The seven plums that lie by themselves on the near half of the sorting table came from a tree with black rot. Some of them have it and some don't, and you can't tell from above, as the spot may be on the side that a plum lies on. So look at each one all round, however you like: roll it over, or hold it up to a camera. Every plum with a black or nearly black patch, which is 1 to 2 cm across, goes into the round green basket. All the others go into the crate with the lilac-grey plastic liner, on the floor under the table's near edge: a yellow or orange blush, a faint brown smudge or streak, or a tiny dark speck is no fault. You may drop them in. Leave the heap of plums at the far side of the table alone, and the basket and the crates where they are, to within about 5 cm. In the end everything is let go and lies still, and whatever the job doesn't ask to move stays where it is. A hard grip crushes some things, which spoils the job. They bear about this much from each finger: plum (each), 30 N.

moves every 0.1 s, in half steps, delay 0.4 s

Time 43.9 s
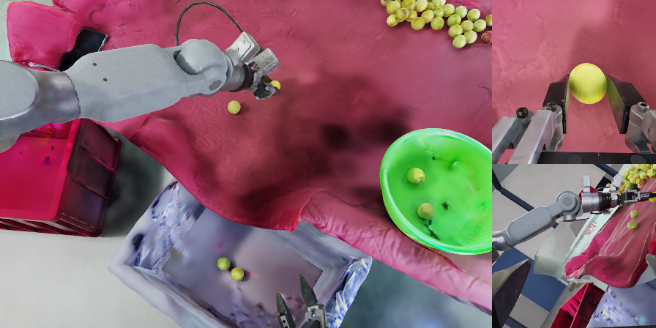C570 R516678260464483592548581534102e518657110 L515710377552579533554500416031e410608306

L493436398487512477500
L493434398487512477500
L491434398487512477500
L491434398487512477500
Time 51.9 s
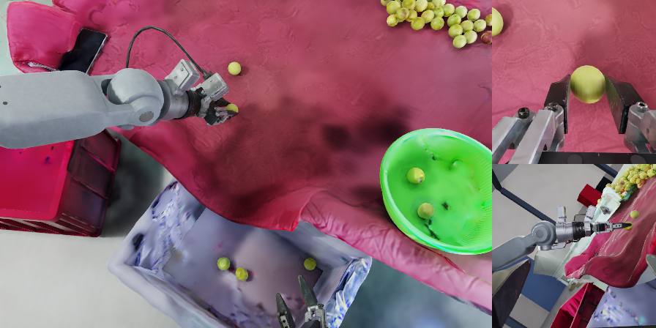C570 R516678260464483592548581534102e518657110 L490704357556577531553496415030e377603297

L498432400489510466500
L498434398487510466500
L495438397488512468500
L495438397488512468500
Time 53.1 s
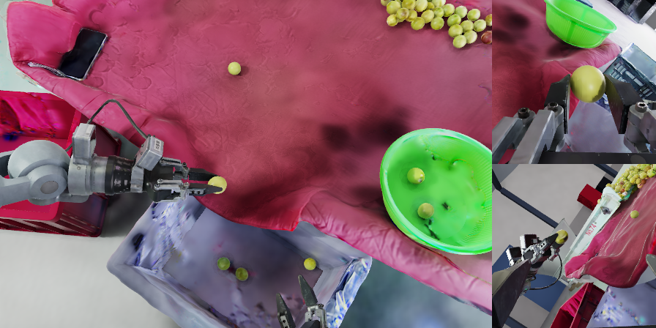C570 R516678260464483592548581534102e518657110 L486664298597523497510448415030e340606263

L492450411487510473500
L495472448492506486500
L500494483
hold
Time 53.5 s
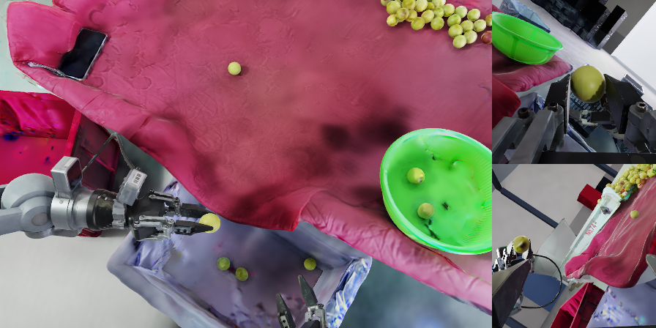C570 R516678260464483592548581534102e518657110 L485653280599501489492442419030e337607258

hold
L503506503e502500506
L512518515502500506500e510502520
L527536532504500511500e522504541
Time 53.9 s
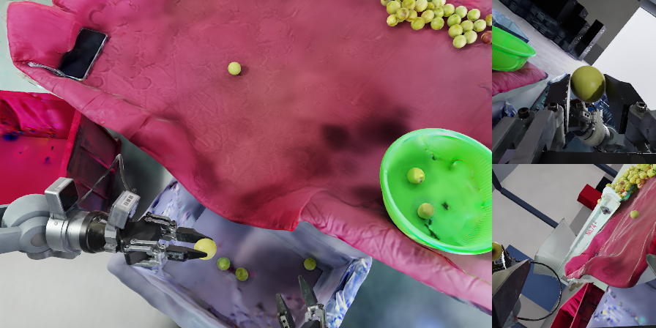C570 R516678260464483592548581534102e518657110 L484647269598489485481439423030e337607257

L544550548506500517500e534506562
L559560559506500521500e549510578
L576564570509500522500e563512587
L592564578513500523500e579516596
L609562583515498522500e595518599
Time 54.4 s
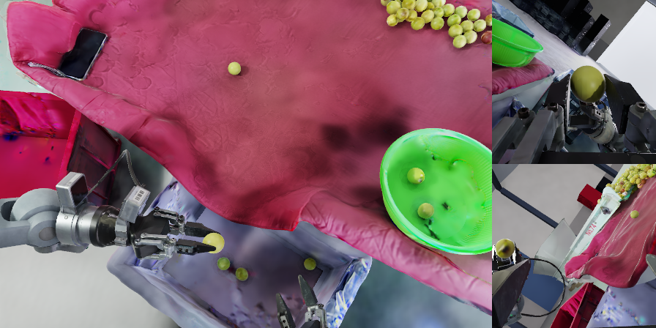C570 R516678260464483592548581534102e518657110 L488652273599495485485439422030e340608263

L626554585515496522500e609520595
L641542577516496520500e621522589
L653526570517494517500e632522578
L661512556514492514500e641522566
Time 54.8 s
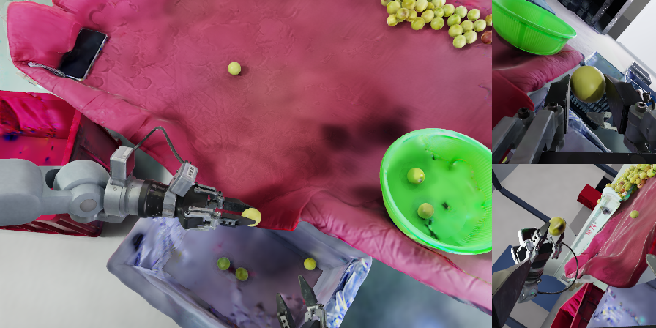C570 R516678260464483592548581534102e518657110 L505665287598512486495443418030e355610281

L666498542512492510500e644522552
L662490526512492508500e643522538
L654482512509492507500e637522523
L644474496507492506500e630520510
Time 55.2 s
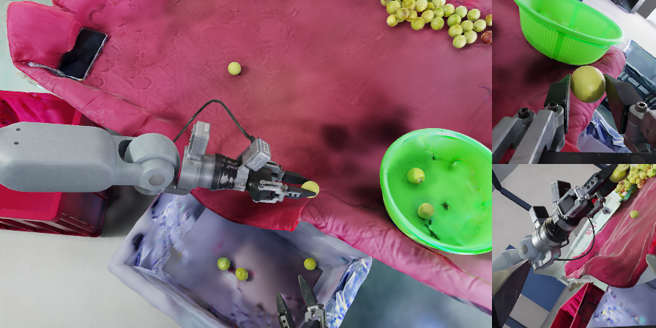C570 R516678260464483592548581534102e518657110 L534674301596528491506452413030e380615298

L629472489504492505500e616516501
L609474482501494504500e600512494
L585478482501494504500e580510491
L561484485e557508491
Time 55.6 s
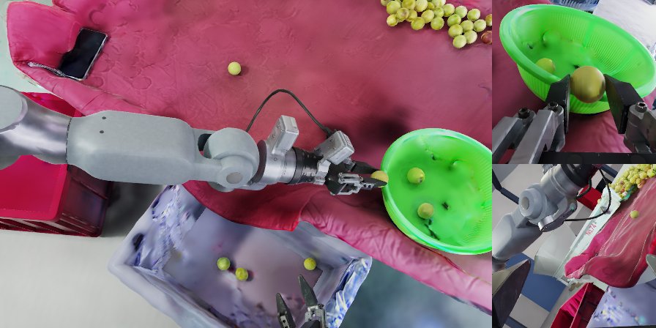C570 R516678260464483592548581534102e518657110 L567672304594535499514459410030e409619305

L535488491e532504494
L511496502e512502498
L502500506
hold
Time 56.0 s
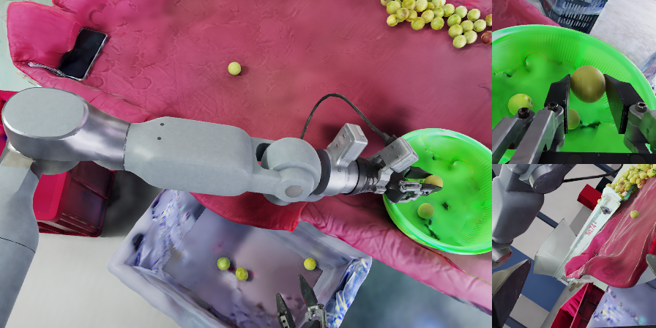C570 R516678260464483592548581534102e518657110 L586668300593538503519461410030e427621305

hold
hold
hold
L502496499500500500528
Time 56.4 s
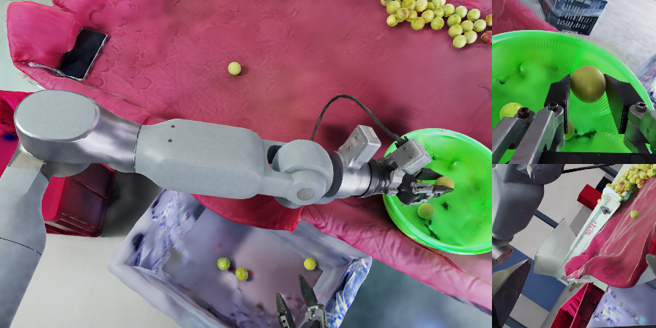C570 R516678260464483592548581534102e518657110 L590667299593538504520461410030e431621304

L502492499500500500528
L484452491500500500521
L468412484500500500506
L480426486
L496472489
L499502496
